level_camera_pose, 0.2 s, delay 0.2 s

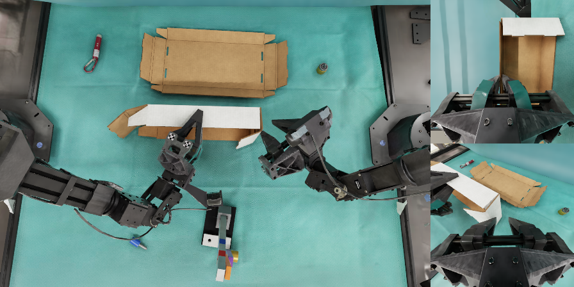R 132 620 159, -49 58 65, 81 3 58, 32. L -19 567 163, 46 1 89, 3 100 -3, 2. Camera 684, 2 98 20, 100 -2 0
R533655290451558565581503558032 L495642291546501589503600497002

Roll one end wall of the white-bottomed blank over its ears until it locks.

R528655285449558563579503561033 L494644290546503589500600497000
